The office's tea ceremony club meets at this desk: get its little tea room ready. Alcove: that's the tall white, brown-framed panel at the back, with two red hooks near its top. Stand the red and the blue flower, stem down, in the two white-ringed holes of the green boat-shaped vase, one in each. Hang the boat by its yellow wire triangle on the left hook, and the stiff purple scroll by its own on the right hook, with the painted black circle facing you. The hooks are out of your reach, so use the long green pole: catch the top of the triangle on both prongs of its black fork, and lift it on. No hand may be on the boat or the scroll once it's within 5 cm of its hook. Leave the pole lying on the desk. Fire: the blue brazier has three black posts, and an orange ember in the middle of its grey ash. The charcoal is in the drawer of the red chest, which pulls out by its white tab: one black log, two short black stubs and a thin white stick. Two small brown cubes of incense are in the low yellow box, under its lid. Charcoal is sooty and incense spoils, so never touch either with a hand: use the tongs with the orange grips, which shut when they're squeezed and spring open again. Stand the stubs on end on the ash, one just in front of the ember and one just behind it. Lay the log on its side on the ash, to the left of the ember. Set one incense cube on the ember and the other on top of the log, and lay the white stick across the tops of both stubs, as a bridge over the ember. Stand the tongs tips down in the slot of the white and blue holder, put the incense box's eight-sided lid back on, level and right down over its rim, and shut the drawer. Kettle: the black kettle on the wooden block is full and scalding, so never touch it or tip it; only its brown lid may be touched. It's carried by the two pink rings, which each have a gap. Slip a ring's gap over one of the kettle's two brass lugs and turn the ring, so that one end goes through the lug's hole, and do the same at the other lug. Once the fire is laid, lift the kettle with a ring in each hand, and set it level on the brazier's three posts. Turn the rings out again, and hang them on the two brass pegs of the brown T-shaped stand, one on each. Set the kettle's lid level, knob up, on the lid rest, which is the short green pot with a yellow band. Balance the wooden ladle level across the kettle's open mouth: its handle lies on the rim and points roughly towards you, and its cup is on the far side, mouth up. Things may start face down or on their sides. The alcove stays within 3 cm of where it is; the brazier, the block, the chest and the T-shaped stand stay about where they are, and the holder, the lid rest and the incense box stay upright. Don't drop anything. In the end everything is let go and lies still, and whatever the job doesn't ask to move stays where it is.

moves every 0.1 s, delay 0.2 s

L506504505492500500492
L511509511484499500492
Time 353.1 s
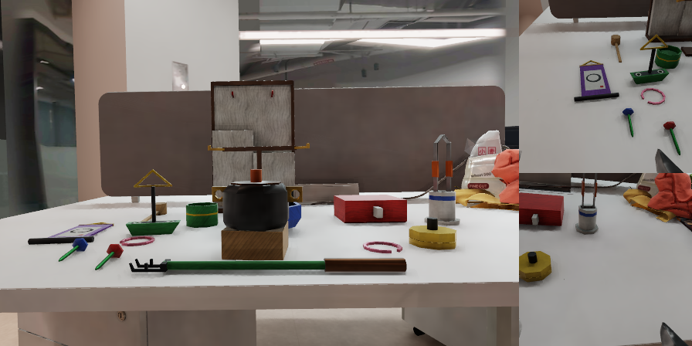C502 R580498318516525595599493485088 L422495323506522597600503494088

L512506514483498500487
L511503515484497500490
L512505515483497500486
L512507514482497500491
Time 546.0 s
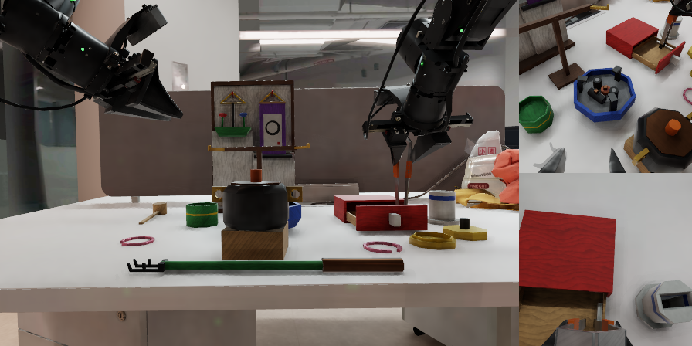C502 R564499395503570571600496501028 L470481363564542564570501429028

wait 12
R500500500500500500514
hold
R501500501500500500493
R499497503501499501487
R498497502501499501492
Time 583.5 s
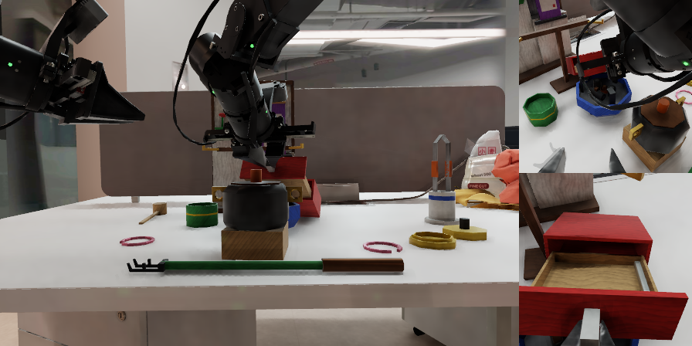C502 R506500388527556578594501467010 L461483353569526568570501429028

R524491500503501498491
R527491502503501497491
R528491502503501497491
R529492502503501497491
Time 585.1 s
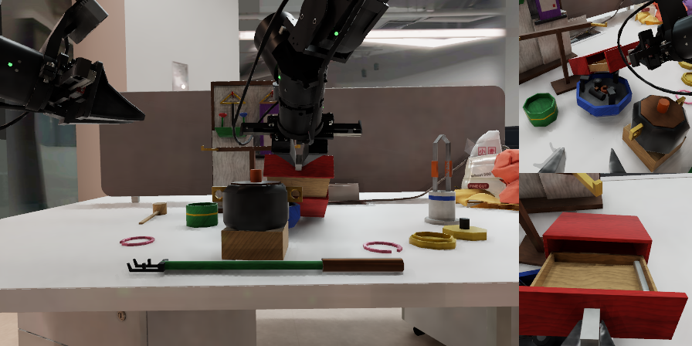C502 R517499384507556582599504488010 L461483353569526568570501429028

R520493505503508495491
R521493505503508495491
R521493505503508495491
R519493504503508495491
R516493503503507497491
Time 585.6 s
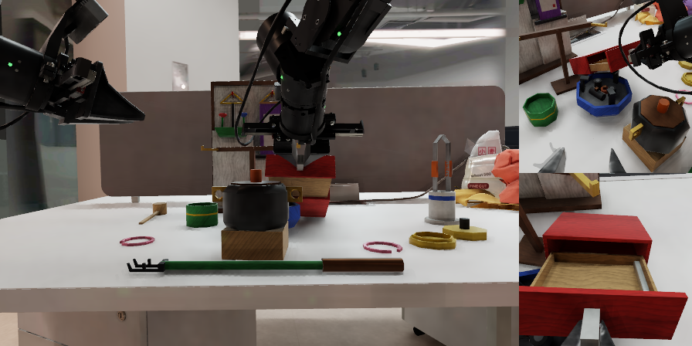C502 R518499384508556582599503488010 L461483353569526568570501429028

R510493503503505499491
R505493503503503500491
R503494502503502500491
R502495502
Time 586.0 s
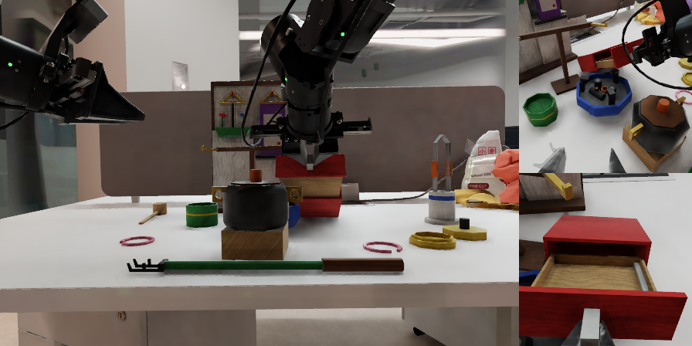C502 R521499385514556582599500484010 L461483353569526568570501429028

R500497501
R499497501
R499498501
hold
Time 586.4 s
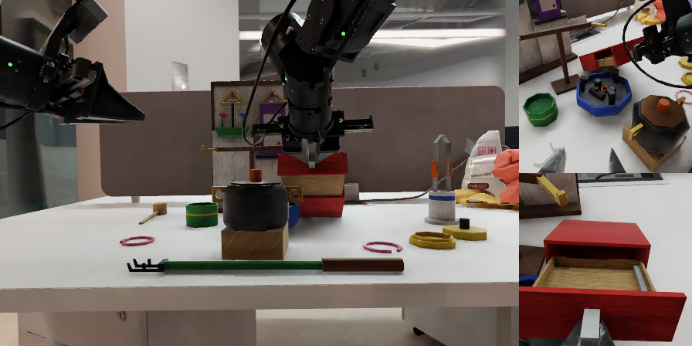C502 R522498385515554583598500482010 L461483353569526568570501429028

hold
hold
hold
hold
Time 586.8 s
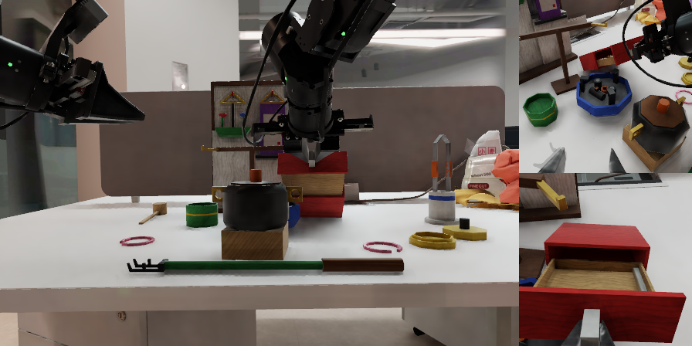C502 R522498385515553583598500482010 L461483353569526568570501429028

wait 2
R506501500499497500491
R513502500499495500491
R516502500500494500491
R517502501500494500491
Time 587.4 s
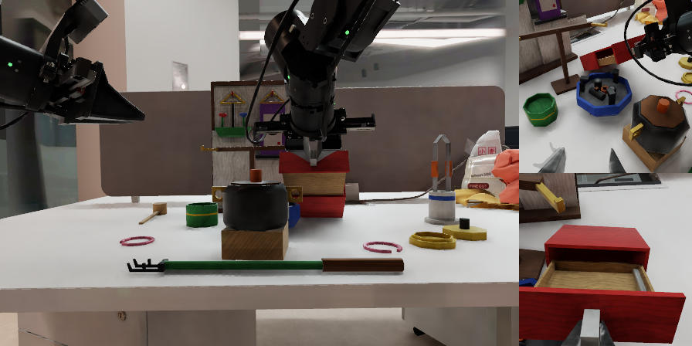C502 R524497385514553583599500484010 L461483353569526568570501429028

R517503502500494500491
R517503502500494500491
R518504503499495500491
R519505503499495500491
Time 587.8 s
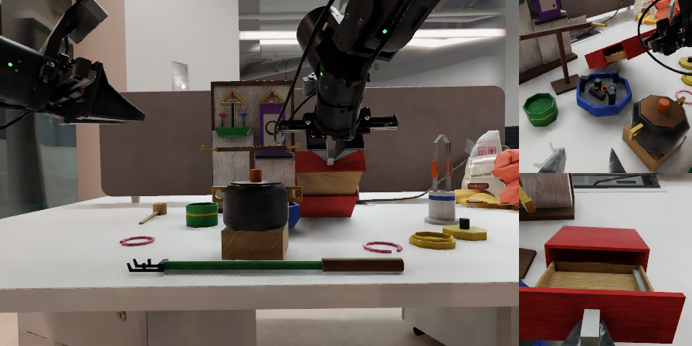C502 R531497385509553585599500490010 L461483353569526568570501429028

R521506503499496500491
R522507503499497500491
R522508504
R522508503
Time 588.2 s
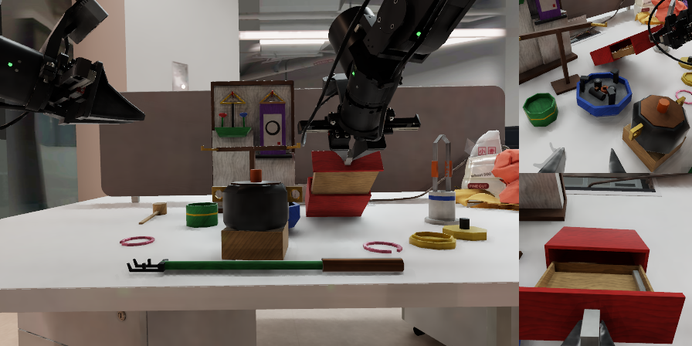C502 R538497386505552585600500494010 L461483353569526568570501429028

R522509503498498500491
R522510502498497500491
R521513500497497500491
R520516498497498500491
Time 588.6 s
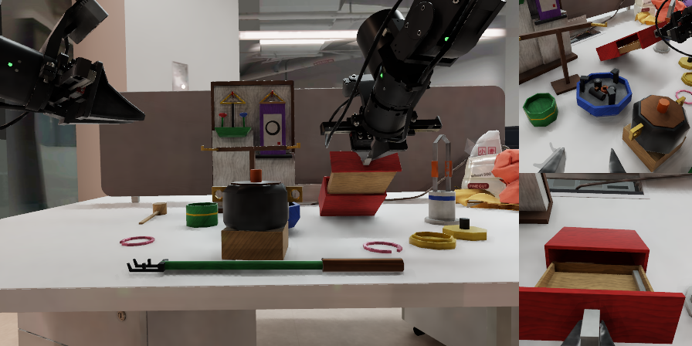C502 R547497388504551586600500495010 L461483353569526568570501429028

R514521493497499500491
R510526489496499500491
R507531487495499500491
R507536486494499500491
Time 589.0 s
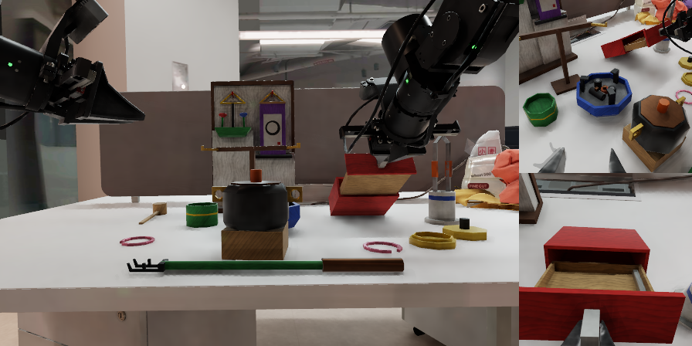C502 R552499388502549587600500497010 L461483353569526568570501429028

R506540485493500500491
R505543484491500500491
R505546484490501499491
R504547484490501499491
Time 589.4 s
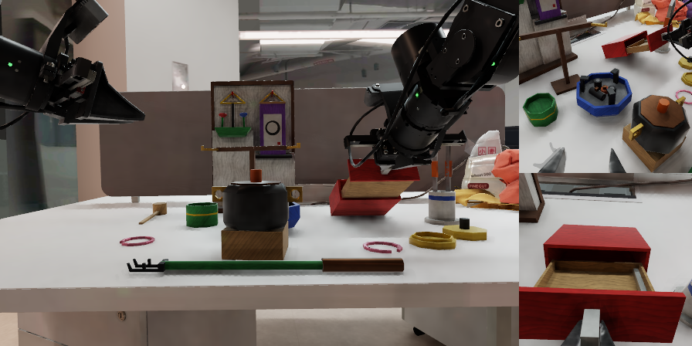C502 R553502386501545589600501499010 L461483353569526568570501429028

R504545484490501500491
R504542485490501500491
R504536487490501500491
R504536487490501500491
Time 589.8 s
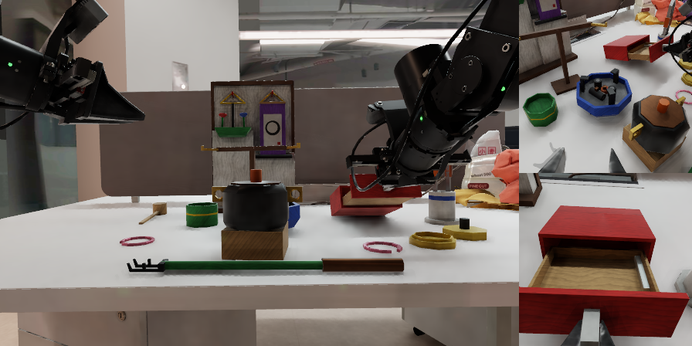C502 R553509384501545589600501499010 L461483353569526568570501429028

R504536487490501499491
R504536487490501499491
R504533487490501500491
R504533487490501500491
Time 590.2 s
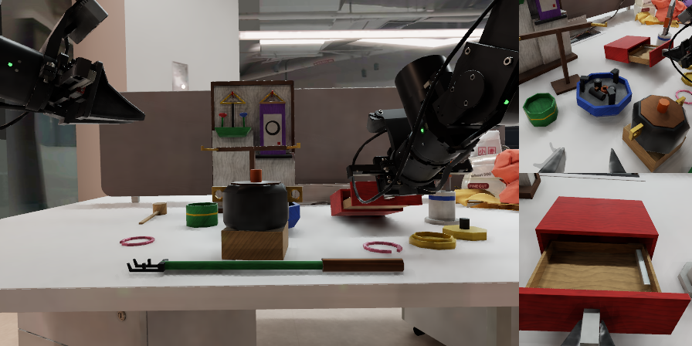C502 R553512383501546589600500499010 L461483353569526568570501429028

R504534488490501500491
R504534488490501500491
R504534487490501499491
R503531488491500500491
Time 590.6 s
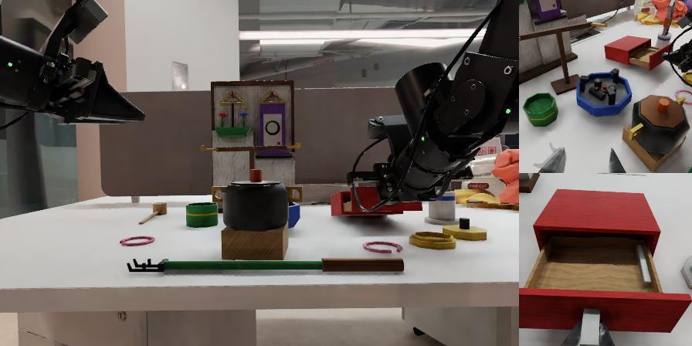C502 R553515383501546589600501499010 L461483353569526568570501429028

R504528488491500500491
R504527489491500500491
R504526489491501500491
R503525489491500500491
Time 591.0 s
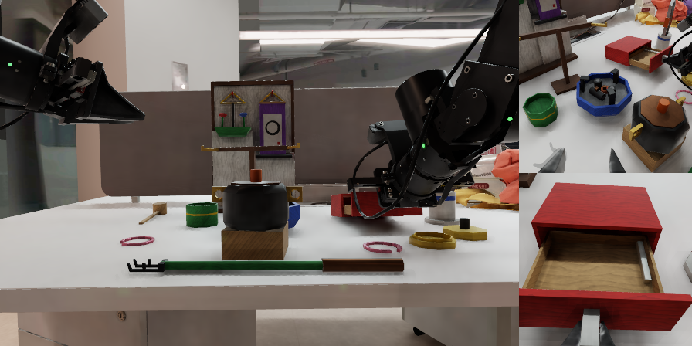C502 R553516382501546589600501499010 L461483353569526568570501429028

R503525489491500500491
R503521491492501500491
R503514494494501500491
R502507496497501499491
